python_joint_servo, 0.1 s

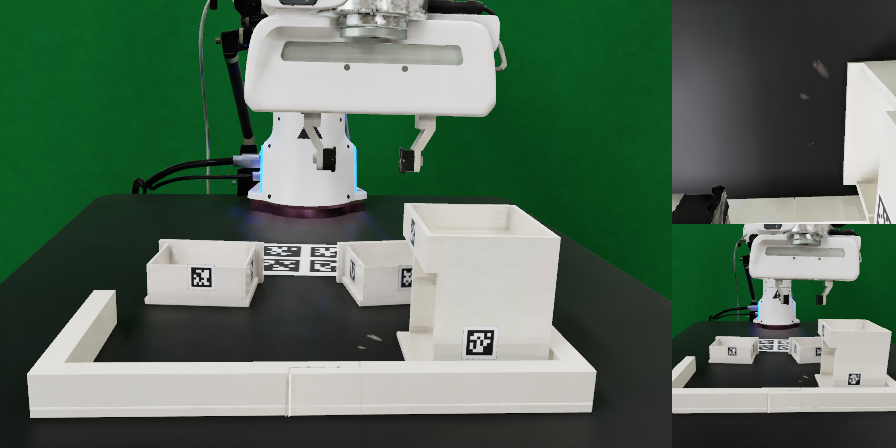R joints 6 13 -4 -135 1 153 49, 528 14 160, 8 0 -100, 6 100 0, 56. Camera 1107 -76 242, -97 11 -23, 10 99 3
arm.servo_j([0.104, 0.224, -0.077, -2.360, 0.012, 2.666, 0.852])
arm.gripper.move(0.056)

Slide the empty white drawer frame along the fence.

arm.servo_j([0.133, 0.364, -0.049, -2.137, 0.026, 2.507, 0.891])
arm.gripper.move(0.060)
